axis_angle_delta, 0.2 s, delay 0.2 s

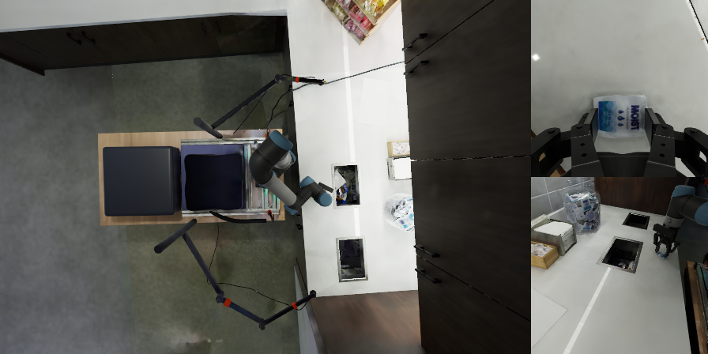R 313 -119 21, -1 0 -100, 89 -46 -1, 44. Camera -7 65 1994, 0 -3 -100, 100 -1 0

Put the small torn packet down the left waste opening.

position: 2.0 0.5 3.3; rotation: 0.82 -0.58 -0.06 0.1; gripper: 0.5
